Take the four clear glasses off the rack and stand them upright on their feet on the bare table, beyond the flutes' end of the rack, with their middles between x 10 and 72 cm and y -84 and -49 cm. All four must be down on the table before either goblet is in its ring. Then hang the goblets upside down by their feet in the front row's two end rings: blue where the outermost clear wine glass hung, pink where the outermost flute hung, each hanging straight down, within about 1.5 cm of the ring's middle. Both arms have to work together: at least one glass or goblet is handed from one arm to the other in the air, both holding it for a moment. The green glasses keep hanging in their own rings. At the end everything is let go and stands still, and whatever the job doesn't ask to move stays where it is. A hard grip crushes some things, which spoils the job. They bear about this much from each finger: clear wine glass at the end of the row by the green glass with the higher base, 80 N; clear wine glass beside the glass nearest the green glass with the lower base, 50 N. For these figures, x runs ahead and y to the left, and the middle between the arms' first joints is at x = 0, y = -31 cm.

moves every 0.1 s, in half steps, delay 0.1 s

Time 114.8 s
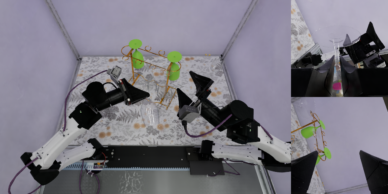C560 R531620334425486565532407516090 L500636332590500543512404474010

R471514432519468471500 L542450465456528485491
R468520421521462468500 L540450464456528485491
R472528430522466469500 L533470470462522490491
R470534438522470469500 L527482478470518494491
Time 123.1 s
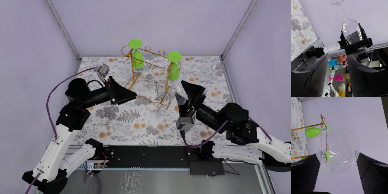C560 R530627334422494562517402512070 L486635331592504540519408466041

R537504556478522518490 L486574542530484530500
R530502548480518517490 L488572541524484528500
R533502555479522521490 L491570545528482529500
R532500556478520522490 L496570549530482530500
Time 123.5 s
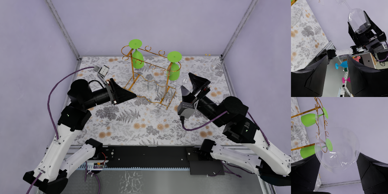C560 R536629344432496573525405518070 L485641335589507545529416455041

R530496548481516524490 L497564546526484529500
R537498556480520526490 L500562549530482529500
R533494555481518529490 L502560555532482529500
R530492548484516528490 L503558553530482529500
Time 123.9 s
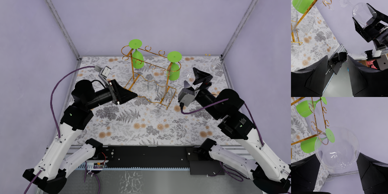C560 R542632354443499582535409524070 L485646339586509551541427445041

R534496557482518527490 L503556557530482529500
R532496556483516530490 L504554560533480528500
R535492555485516530490 L503550557531482527500
R536494558485516530490 L504548560533482528500
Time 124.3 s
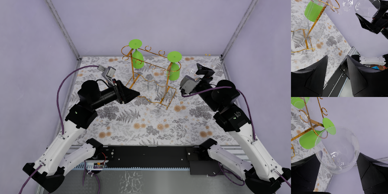C560 R549637365454505589546416529070 L487650345582510557551440438041

R536494558487514531490 L503544562533482528500
R537492561487516531490 L504544560533482528500
R537496561488516532490 L505544558532482529500
R535496560488514532490 L505542558532482529500
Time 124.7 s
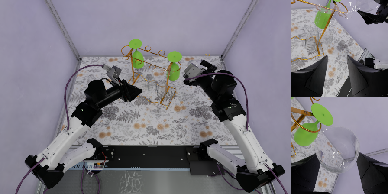C560 R556643376464511592558425532070 L489653352577510562559455433041

R536500563488516532490 L504540560532484529500
R525486539495510524490 L499536547524486523500
R521480539498510526490 L499536547524486523500
R521486544497512528490 L504536547526486524500
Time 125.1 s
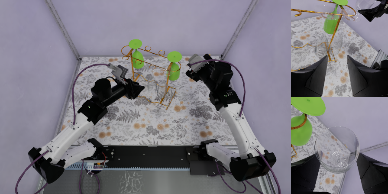C560 R561650386470518594568435534070 L491655358574508567566470431041

R530494560494516530490 L510538552530486526500
R534508571491518531490 L512542557530484526500
R532512570490518533490 L510540556530484526500
R530508566493518532490 L508532555529484523500
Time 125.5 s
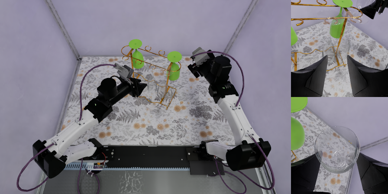C560 R567657396477524594578446532070 L495658364570506571571485431041

R525504566495518533490 L507520548525486517500
R524502568496520534490 L508512542523488512500
R523506570496520534490 L509504536520490505500
R523512570496522534490 L503504526515492505500
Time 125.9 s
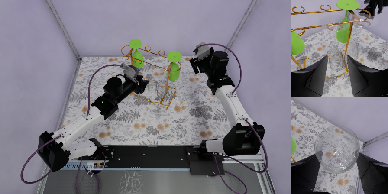C560 R571665407482529594587460529070 L498658370568501574574496433041

R524516568496522534490 L496508516509494504500
R524516568499524533490 L493510510504494504500
R520498550503520526490 L492512507503494504500
R520500550504522524490 L493516505502494505500
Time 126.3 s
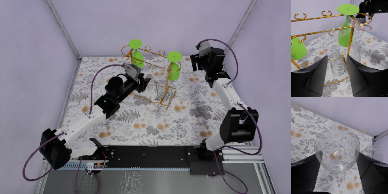C560 R574675416486534593594474523070 L498657372567498574574498433041

R521502553504522524490 L493518505502496505500
R525512566503524526490 L493520505500496504500
R522510554503522521490 L493520505499496506500
R522518549501522521490 L493522505499496506500
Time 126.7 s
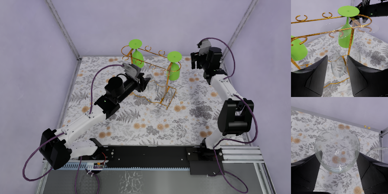C560 R576683423490537592597485516070 L498657372567497574574498433041

R519518547504522520490 L493524505499496506500
R522522555505524521490 L493524505499496506500
R521514548504522518490 L493524505499496506500
R519514538505520516490 L494524504499496506500
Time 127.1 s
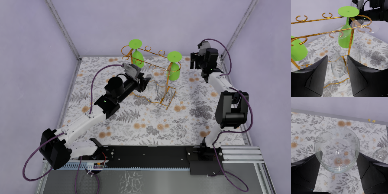C560 R578693429494541591599493509070 L498656372567497574574498433041

R515502532507516513490 L493524505499496506500
R513496531511514510490 L494524504497496505500
R513500529509514509490 L494526504497496505500
R513502524507514508490 L494526504497496505500
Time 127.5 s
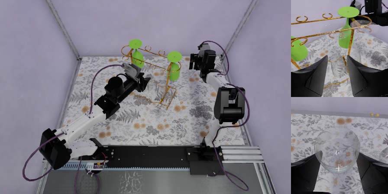C560 R579699432496541591600498505070 L498656372567497574574499433041

R513494520506512505490 L494526504497496505500
R511492514504510504490 L494526504497496505500
R511492510505508503490 L494526504497496505500
R511496510504508502490 L494526504497496505500
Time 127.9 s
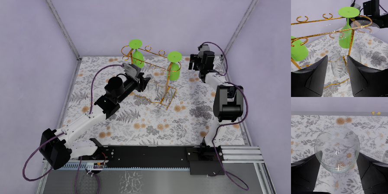C560 R579701433497541591600500503070 L498656372567497575575499433041

R510500507504508502490 L494526504497496505500
R509508504501508503490 L495522502497498505500
R510510503501508503490 L496514503
R511508501499508502490 L497506501
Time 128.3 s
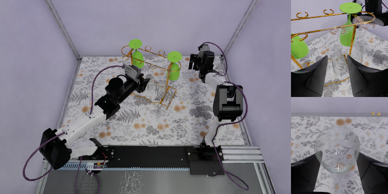C560 R579701434497539592600500503070 L498659372566499575575500434041

R509506500500508500490 L500504500
R509502500500508500490 L501504498
R509500500500508500490 L501504498
R509500500500506500490 L500504500
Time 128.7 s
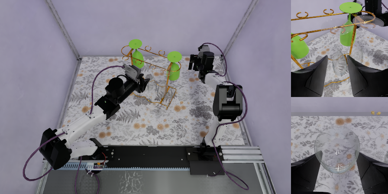C560 R580702434498540592600500502070 L497659372566499575575500434041

R508498502500506500490 L500504500
R506498501500506500490 L501504498
R506500501500506500490 L501504498
R506498501500506500490 L501504498
R506500501500506500490 L500504500
R506500501500506500490 L500504500
R507498499500506500490 L500504500
R507500499500506500490 L501504498
R506500501500506500490 L501504498
R506500501500506500490 L501504498
R507500499500506500490 L500504500
R507498499500506500490 L501504498
R506500501500506500490 L501504498
R506500501499506502490 L501504498
R506498501500506500490 L500504500
R506500501500506500490 L500504500
R507498499500506500490 L501504498
R507498499500506500490 L501504498
R506500501499506502490 L501504498
R506500501500506500490
R506504501500506500490
R506510501500506500490
R507514499500506500490
R507520499499506502490
R507520499499506502490
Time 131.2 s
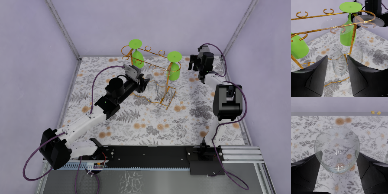C560 R580704433498540592600500502070 L497659372566499575575500434041

R508516502500506500490
R506518501500506500490
R507524499497506501490
R500500500500500500490
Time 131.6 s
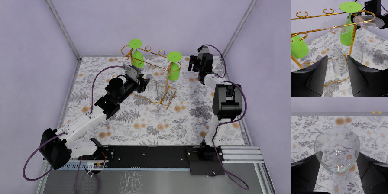C560 R580704434498537593600500502070 L497659372566499575575500434041

R500500500
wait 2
R503506499
R503512499
R503516499
R501522498
R501528498
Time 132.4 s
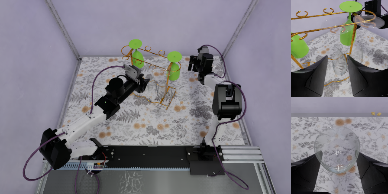C560 R580705435498537593600500502070 L497659372566499575575500434041

R502532496
R503538495
R502542492
R502546492493502501490
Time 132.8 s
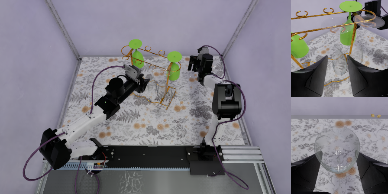C560 R580705436498534594600500502070 L497659372566499575575500434041

R503552490491502500490
R502558487489502499490
R500500500500500500490
R500500500500500500490
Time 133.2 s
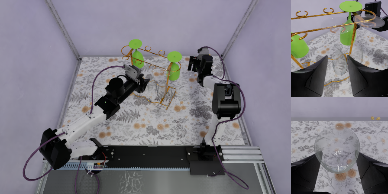C560 R580705436498530595600500502070 L497659372566499575575500434041

hold
hold
R500502500498500499521 L507500508503500499500
R500502500498500499521 L516500517504500496500
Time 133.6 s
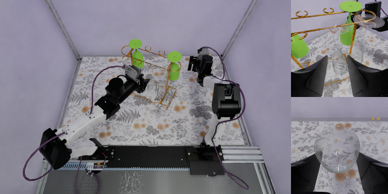C560 R580705436498530595600500502072 L497659372566499575575500434041

R500498487498500499518 L527500531508500493500
R501496476 L536498540513500488500
R501486449 L535492542516500486500
R502468429 L533480537520500483500
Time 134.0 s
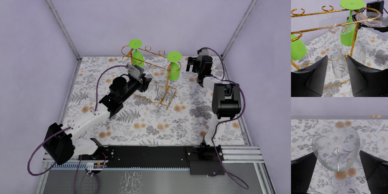C560 R580709433498534594600500502090 L502664377566499575575500434041

R502440420 L527472531520500483500
R503426423509500500500 L525472526520500483500
R503444445507500499500 L516472517516500486500
R502466456 L513474513513500487482
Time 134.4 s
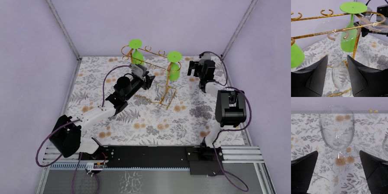C560 R580700422498530595600500502090 L505664381566491575575500434041

R502486461 L513476511512500490482
R501496467 L509482509509500491465
R501492476 L507486508507500495477
R500488487 L504486504505500494487
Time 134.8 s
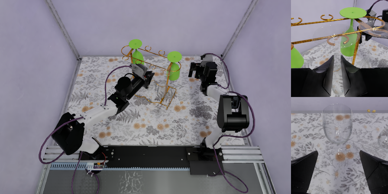C560 R580700419498530595600500502090 L506663382565488575575500434010

R499492488 L504486504505500494492
R501492489 L505486503505500494492
R501492489 L503486504505500494492
R500496491 L503478504505500494492
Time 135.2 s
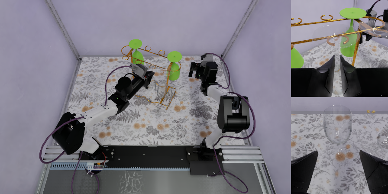C560 R580699419498530595600500502090 L506663383565487575575500434010

R500498491 L504472502508500493492
R500496491 L502466501508500493492
R500496491 L501460498509500491492
R500496491 L498456495510500489492
R500496491 L496454491512500490492
R500496491 L492452485512502490492
R501496494 L489452481512502490492
L489452481512502490492
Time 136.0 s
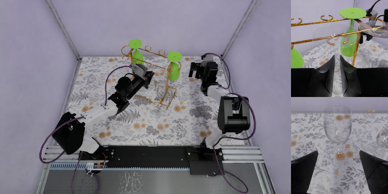C560 R580698418498530595600500502090 L506662382565487575575500434010

L487454480512500490492
R500504500 L487458480510500489492
L486462479509500491492
L491462482509500491492
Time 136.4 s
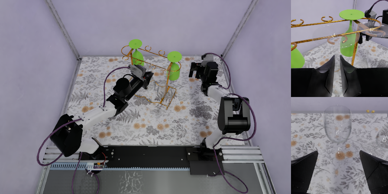C560 R580698417498531595600500502090 L505661380566486574575501434010

L493464487509500491492
L494466490509500491492
L494464490509500491492
L494466490509500491492
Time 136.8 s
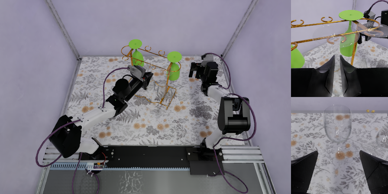C560 R580698417498531595600500502090 L505661380566485574575500434010

L493466492508500493492
L494464490508500493492
L493466492508500493492
L494464490508500493492
L494464490508500493492
L494466490508500493492
L493464492508500493492
L493464492508500493492
L494464490508500493492
L494466490508500493492
L494466490508500493492
L493466492508500493492
L493464492508500493492
L494464490508500493492
L494466490508500493492
L494466490508500493492
L493466492508500493492
L494464490508500493492
L494464490508500493492
L494466490508500493492
R494492486501496498500 L488464483509500491492
R489486472501494494500 L482466478509500491492
R478466454504490487500 L477464471509500491492
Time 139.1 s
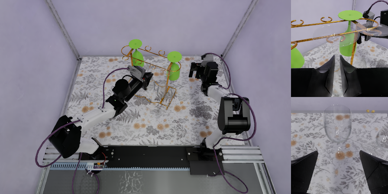C560 R580699417498531595600499503090 L504661378566485574575500433010

R470446436509486482500 L473464464510502489492
R468438439511484483500 L476464468510502489492
R461434438514482480500 L471470459509502491492
R461446436511482479500 L467476454507502490492
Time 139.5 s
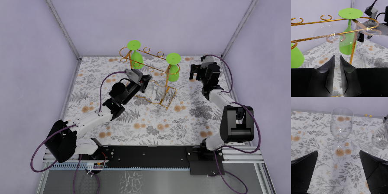C560 R577688409495525597599491508090 L501661374566484573574501433010

R458456428509480478500 L462480445507502490492
R466468443505484480500 L468482457505502489492
R464466442508484479500 L474484458498504486492
R461470440506482479500 L480486454488508483492
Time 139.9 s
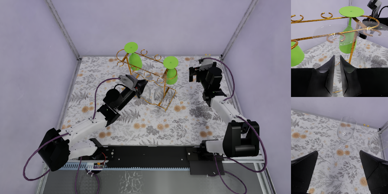C560 R572679401489519598597481515090 L497661367567481572573500432010

R453472429505480476500 L482490446481510479492
R464474442505484480500 L485488454482510482492
R461472443508484479500 L491492460479510480492
R461480443506484479500 L497498465473512482492
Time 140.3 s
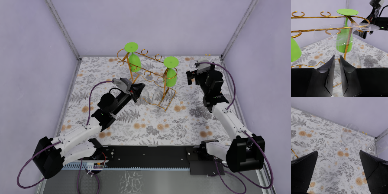C560 R566671392482514597593470521090 L493659360568481571571491430010

R453480434505482476500 L499506462469514482492
R462482445504486479500 L499502466475512483492
R467478445506488479500 L503496463475514483492
R470478447506490479500 L505496462473516482492
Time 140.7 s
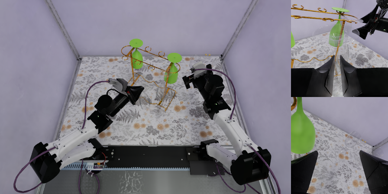C560 R559665384472510596587460529090 L492660356569485571567478429010

R464470442507488477500 L507494459470516480492
R472472453507490481500 L505488462475514483492
R478460454511492483500 L508476462476516481492
R478450454513492484500 L507468463477516479492
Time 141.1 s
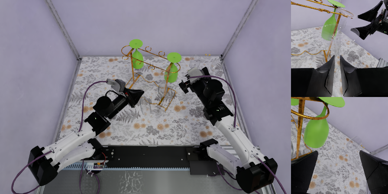C560 R552662376465509593580451535090 L492662352572490569562465430010

R471434445517490484500 L509456460474518476492
R477438453515492487500 L509448464482516478492
R481440453515492487500 L510436462482516478492
R482446451513492487500 L512432463480516477492
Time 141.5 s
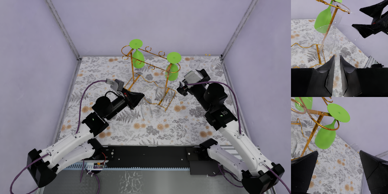C560 R547652368457503590573443537090 L493662348575494566556453432010

R478442442516488486500 L511430461477518475492
R482450451513490488500 L511436465482516478492
R486444453516490490500 L511442465479516479492
R482442455516490490500 L512444466477516479492
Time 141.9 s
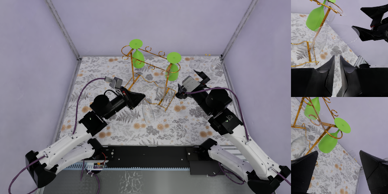C560 R543644359450498586567436538090 L494658345578496563549442435010

R472436448521486490500 L513440464475518479492
R477448457515490492500 L512442470480516481492
R481446457517490493500 L515444470479516480492
R481442457520490492500 L517448470476518481492
